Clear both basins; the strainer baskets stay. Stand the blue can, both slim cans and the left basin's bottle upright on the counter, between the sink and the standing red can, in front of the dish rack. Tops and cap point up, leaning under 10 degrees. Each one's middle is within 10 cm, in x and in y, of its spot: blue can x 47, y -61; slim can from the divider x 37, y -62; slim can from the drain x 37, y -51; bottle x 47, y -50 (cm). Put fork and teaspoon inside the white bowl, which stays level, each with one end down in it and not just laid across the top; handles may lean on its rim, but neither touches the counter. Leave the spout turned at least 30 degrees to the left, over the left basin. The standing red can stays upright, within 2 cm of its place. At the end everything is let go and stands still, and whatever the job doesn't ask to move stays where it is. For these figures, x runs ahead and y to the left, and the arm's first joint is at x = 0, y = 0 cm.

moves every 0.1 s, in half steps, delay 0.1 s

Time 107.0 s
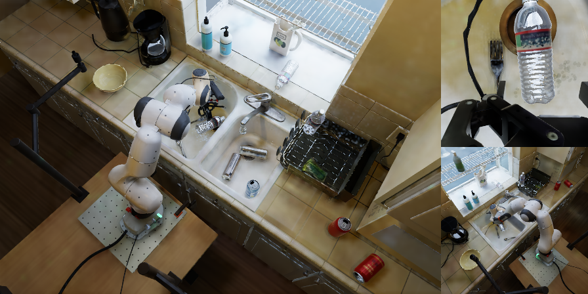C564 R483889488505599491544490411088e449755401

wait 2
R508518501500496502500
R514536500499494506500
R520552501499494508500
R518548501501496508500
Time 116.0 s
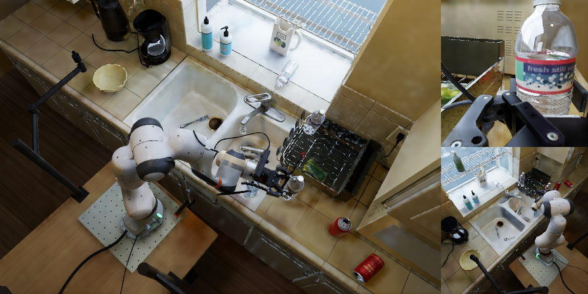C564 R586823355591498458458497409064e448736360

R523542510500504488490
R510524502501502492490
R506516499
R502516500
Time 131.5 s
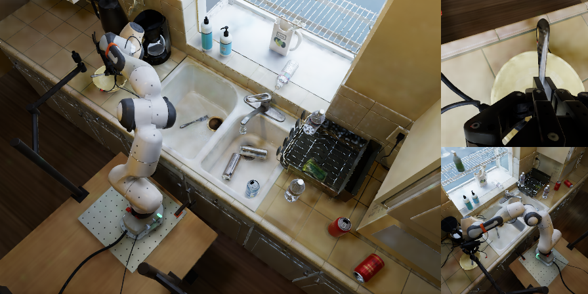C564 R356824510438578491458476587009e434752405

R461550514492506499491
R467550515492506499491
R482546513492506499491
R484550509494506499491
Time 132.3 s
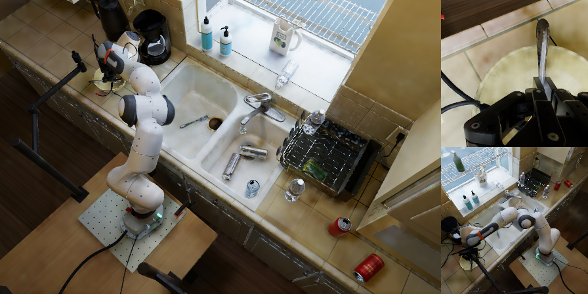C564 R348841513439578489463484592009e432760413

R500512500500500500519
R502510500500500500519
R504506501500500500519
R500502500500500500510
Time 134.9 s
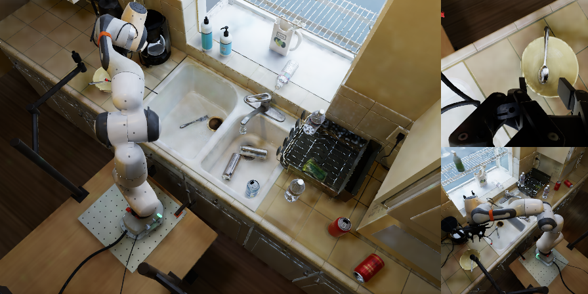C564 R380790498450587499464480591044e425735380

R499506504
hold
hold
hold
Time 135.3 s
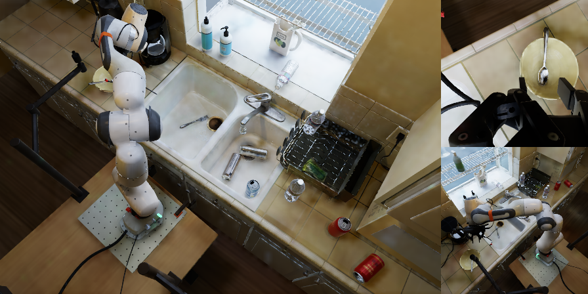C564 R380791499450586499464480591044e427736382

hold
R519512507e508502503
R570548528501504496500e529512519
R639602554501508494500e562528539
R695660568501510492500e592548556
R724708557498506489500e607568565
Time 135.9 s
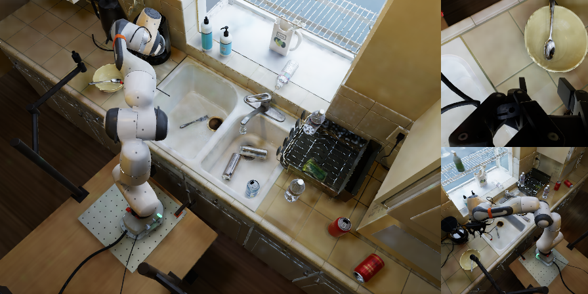C564 R406811508454589502468482593044e437742387

R728746529495502483500e607584563
R714770496493498483500e602596558
R689778463491492482500e593604547
R653762437491488484500e579602536
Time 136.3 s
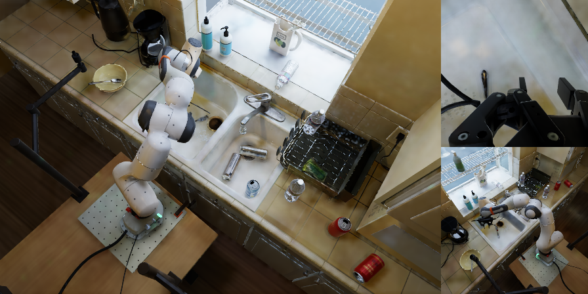C564 R452867507465594495465491593044e457759399

R611722430490486486500e561592525
R570666437493486491500e542570517
R537594460495490495500e523542508
R513530486e506514503
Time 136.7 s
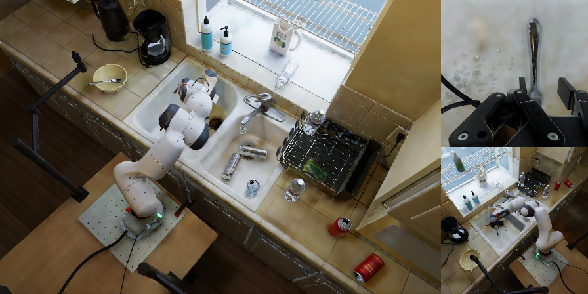C564 R469905493472595487457499590044e468775403

R500496500
R498494502
hold
hold
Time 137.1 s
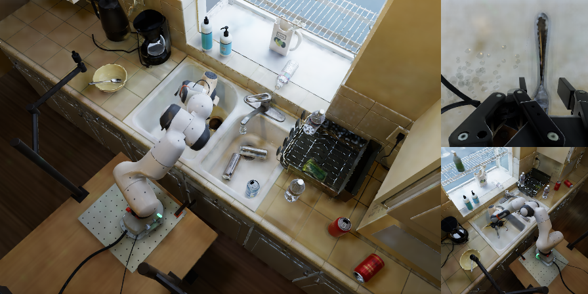C564 R469904493473595487456500590044e468776404

hold
hold
R493518507
R486534510500498498500
R486536510
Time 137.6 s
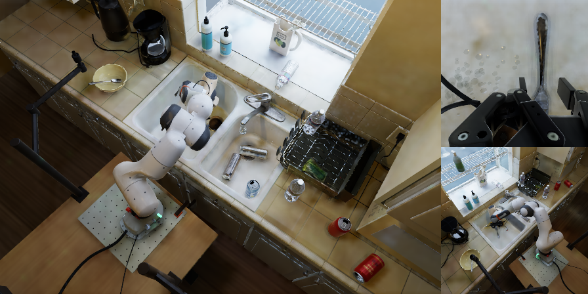C564 R467907494472595487456500590044e468777404

R493526507
R498516502
R498520500
R494522501
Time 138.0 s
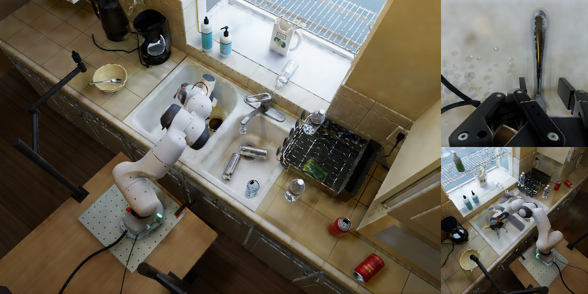C564 R465912495473595487455500589044e468780407

R498516502501500496500
R500508502
R498508500
R498512498
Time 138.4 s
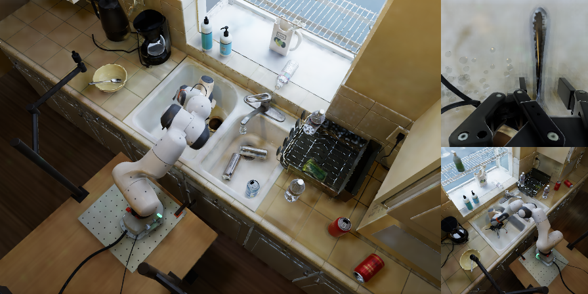C564 R465914495474596487455500589044e468782408

R498516498
R498512500
hold
hold
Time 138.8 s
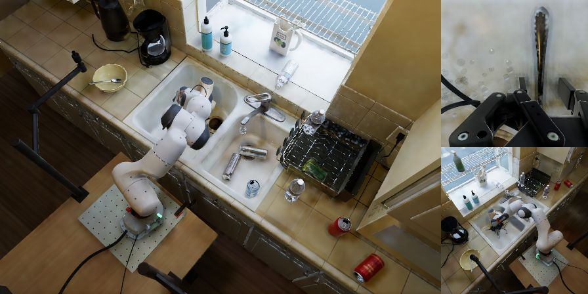C564 R464916495474596487455500589044e468783408

hold
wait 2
R500500498500500500460
R500500498500500500460
R500500498500500500460
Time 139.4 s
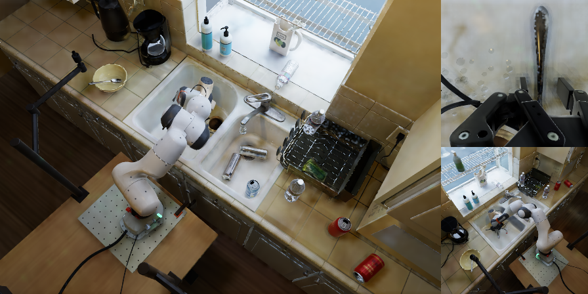C564 R465917495475596487455500589031e468783408

R500498500500500500469
R500498500500500500479
R498500500500500500488
R498500500500500500493
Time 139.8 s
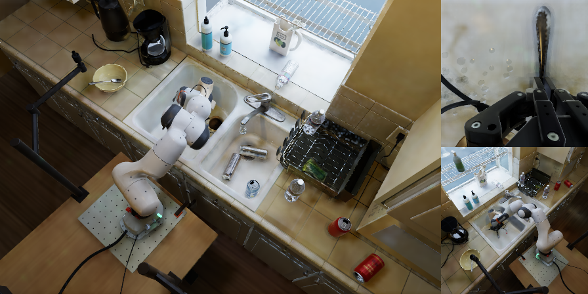C564 R465916495475596487455501589007e467782408

R500500500500500500493
R500500500500500500493
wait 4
R502484500
R502468502
R498432502500502502493
R494408501499504504493
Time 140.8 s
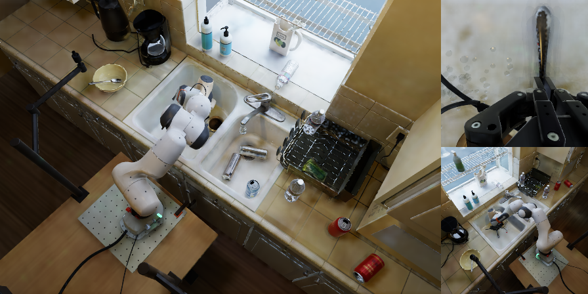C564 R465910495475596487456501590007e467778406

R486396500501506504493
R478398498501506504493
R466404496501506504493
R462404496499508504493
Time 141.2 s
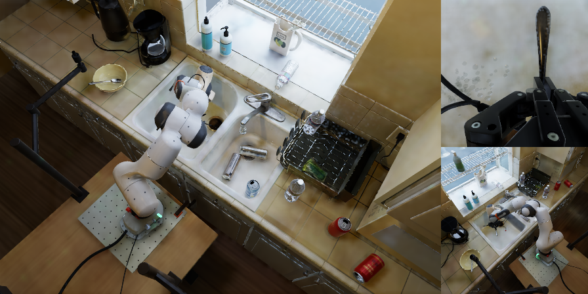C564 R461889496473596489460499591008e463766400

R456404495499508504493
R452408494501506504493
R448410495501508504493
R446412493501508504493
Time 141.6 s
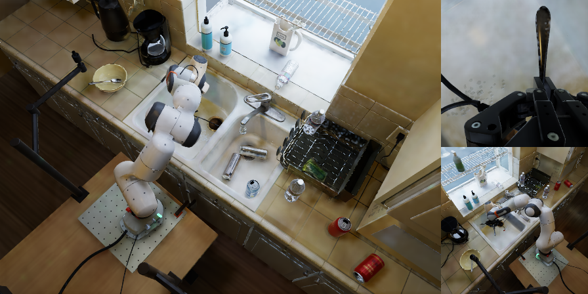C564 R452869495470595491465498594007e457755394

R441412492499508504493
R439414491499508504493
R437418491501508504493
R437420491501508504493
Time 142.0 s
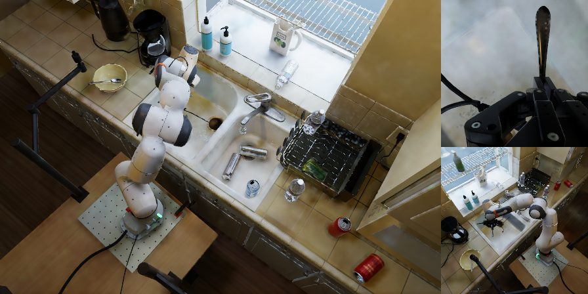C564 R439851494468594493470497595007e449746388

R463454492
R488486498
R504508501
R504506503
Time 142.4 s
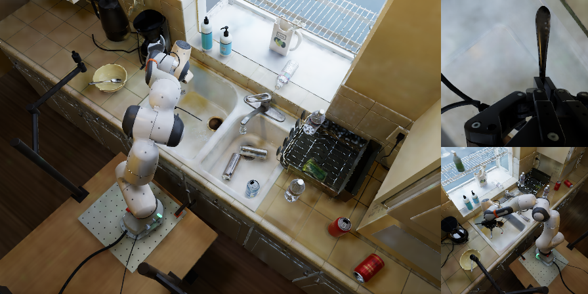C564 R435845493466594493473497596007e444742385

R499496504
R498498502
hold
hold
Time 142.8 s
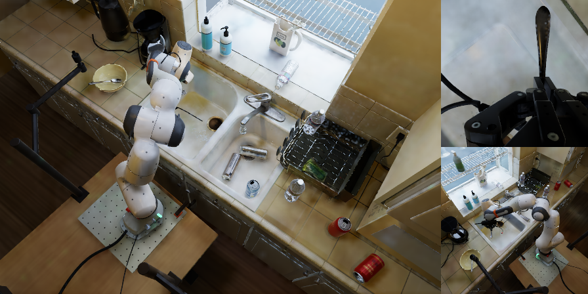C564 R435845493467594493472497596007e445744388

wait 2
R397482555510500514493e502514523
R165424643524502549493e501544575
R206434618518502540493e496540568
R157392583509508554493e482550582
R230380547502510559493e491546561
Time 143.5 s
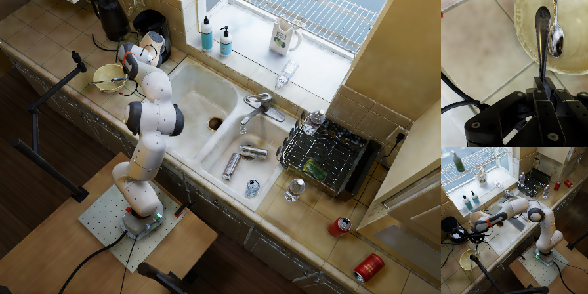C564 R377831514441581505479478595007e443750398

R296412530501506543493e492538549
R466496506
R538504502
R509496495
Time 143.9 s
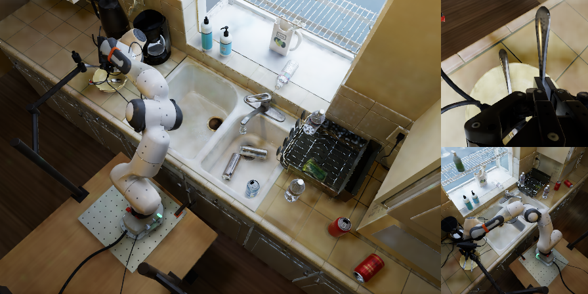C564 R354820518428569507486475596007e442754404

R484498497
hold
R514502502
R508500499
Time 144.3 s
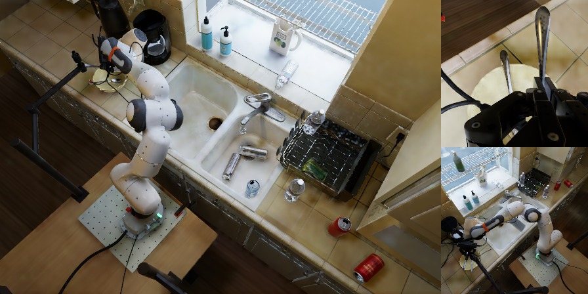C564 R351820518427568507486474596007e442754404

hold
hold
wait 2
R489518506499500496493
R476536512495500493493
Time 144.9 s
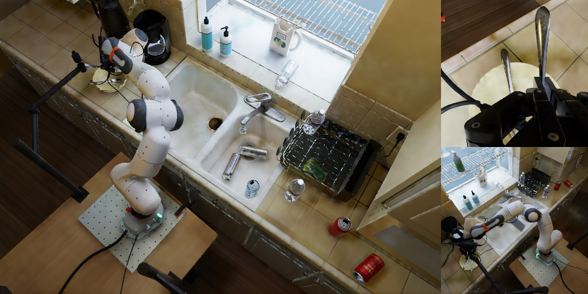C564 R351820518428569507485475596007e441755405

R466546519495500491493
R470544521497500491493
R481544517497500491493
R480546513495500491493
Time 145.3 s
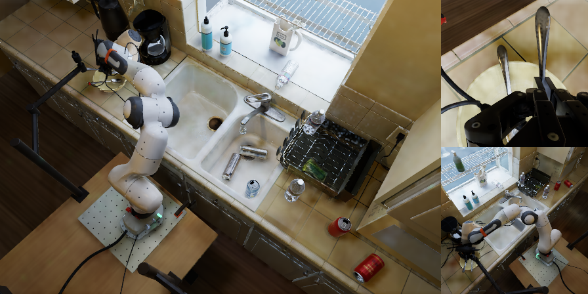C564 R345830521432573504483479596007e437759411

R482548513495500493493
R486548512497500493493
R492538509
R497528506501502496493
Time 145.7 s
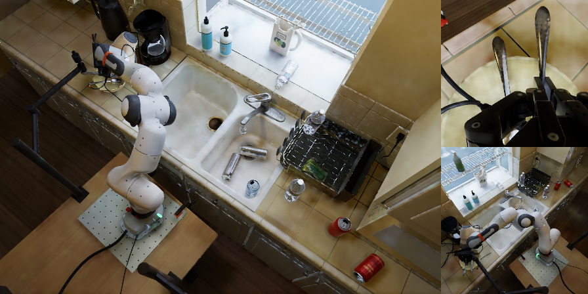C564 R342840522435576502483482597007e434762415

R499518504
R500514502
R500508502498500500521
R502508502500500500521
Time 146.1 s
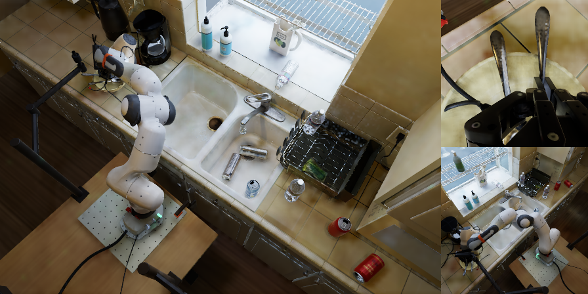C564 R341842522436577503483482597008e433763416

R502506502500500498520
R500502502500500498511
hold
hold
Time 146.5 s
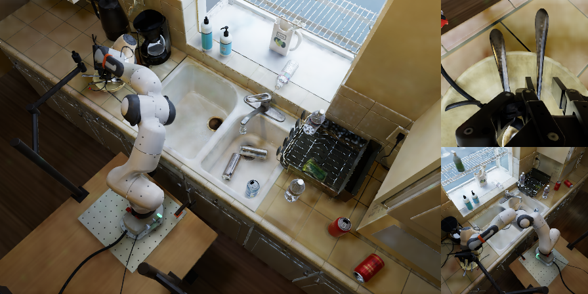C564 R341842522436577503483482597028e433763416

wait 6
R509482497
R517466495
R534448479504500499540
R542446467504500499540
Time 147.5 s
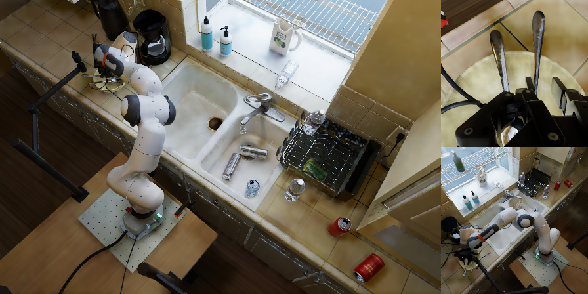C564 R345836522437577504483481597030e434760413

R542462458505500497540
R537476462504498499540
R533486463504498499539
R535486463504500499530
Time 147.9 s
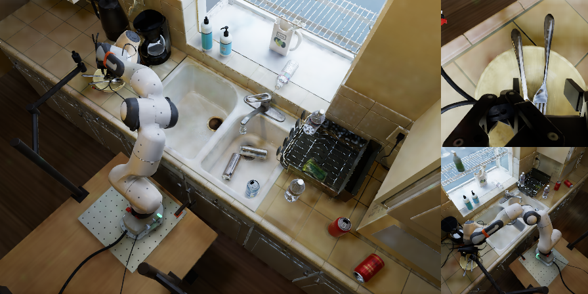C564 R353830515438578505482479596067e437752403

R535488459504500499521
R534490457504500499512
R535496459504502499500
R533496459504500499500
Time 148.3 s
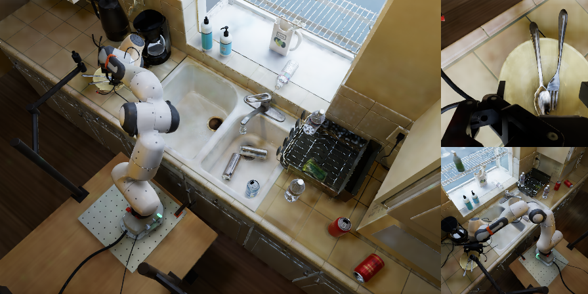C564 R361828507440579508482477595088e439745395

R517498472
R516498476502500500500
R518500477504500501500
R525502472
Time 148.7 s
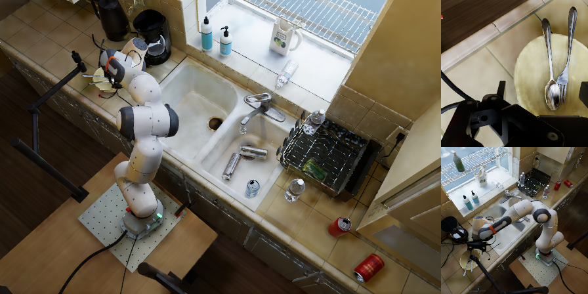C564 R365827502440579509481475595088e439742388

R511502482
R504500489502500498500
R508502487
R513502484
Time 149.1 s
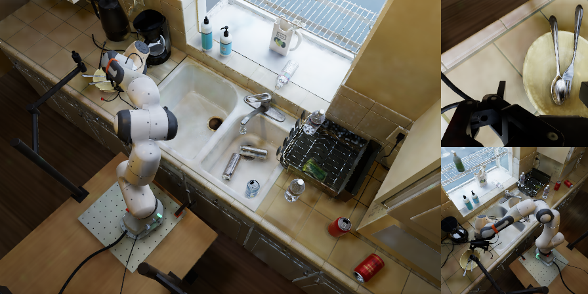C564 R367827499441580510481474594088e438739384

R511502486
R510502488
R511502486
R508502487
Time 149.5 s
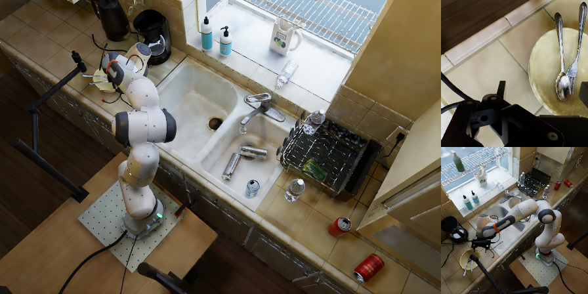C564 R369827497441580510481473594088e438738381

R504502490
R501504494
R501502496
hold
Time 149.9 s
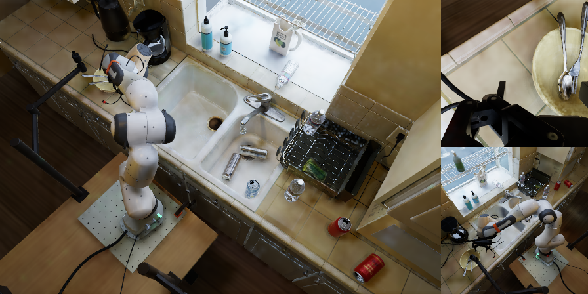C564 R370827496441580510481473594088e438737380

hold
R500504498
R500504498
hold
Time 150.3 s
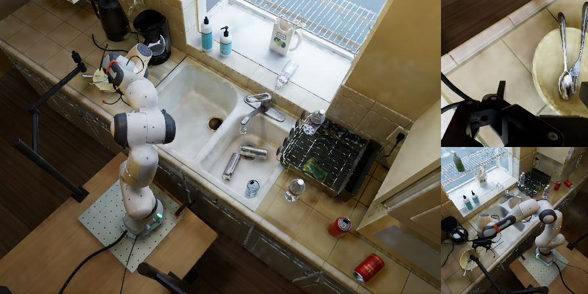C564 R370827496441580510481473594088e437737380

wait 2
R510504502502500498500e494498497
R533508510505498495500e496498497
R566512517506496491500e496498499
R600516521508492487500e502500502
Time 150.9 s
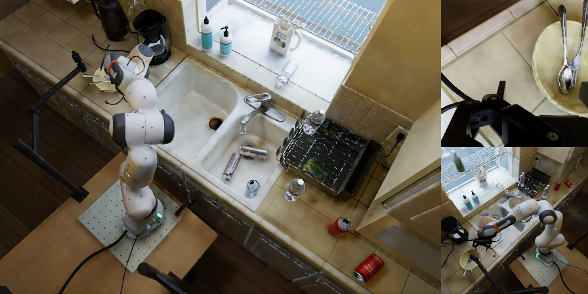C564 R377829498443582512479471593088e437737380

R630518522509488485500e502502502
R655518521509484481500e500500502
R678512514510482477500e498500502
R698502504511482473500e499498496
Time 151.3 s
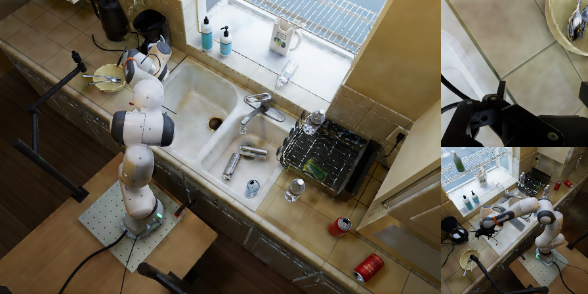C564 R409832502454588514465467588088e437737379

R715492486511480473500e499496492
R725480468507478473500e500496490
R728466448505478472500e500496488
R725454429503478472500e499494484
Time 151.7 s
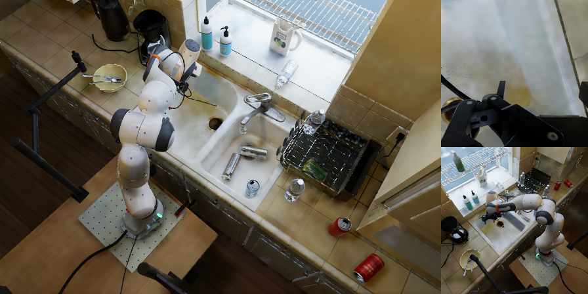C564 R457828496471594515445471579088e436736377

R716442409501480472500e497492479
R703432393498480473500e498492477
R685426380496480477500e498492475
R664424372495482481500e498494477
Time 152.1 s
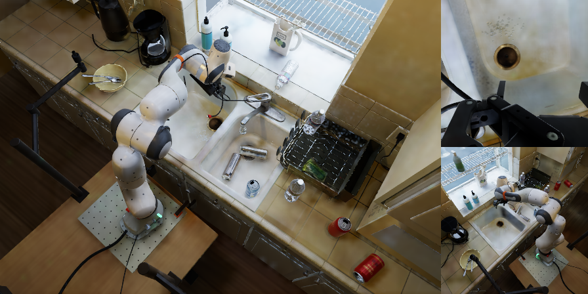C564 R501814474488599512430483569088e436734372

R640426372495486483500e498494477
R612432377494488485500e496494477
R589440385492490488500e495494481
R569452404493492493500e500498486
